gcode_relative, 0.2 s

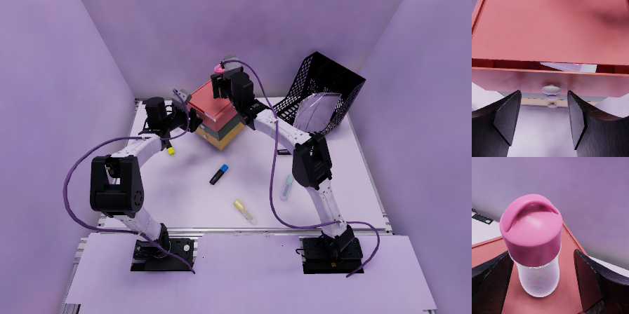R 574 89 288, 91 42 0, 42 -91 -1, 70. L 478 202 190, 76 -58 -29, -60 -80 -1, 55. Camera -127 20 854, 52 2 -85, 0 -100 -2

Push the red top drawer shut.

T1 G91 G1 X0.0 Y0.2 Z0.4 A0.0 B0.0 C0.0 S70.4
T2 G91 G1 X-0.6 Y-0.3 Z0.0 A0.0 B0.2 C0.1 S54.7
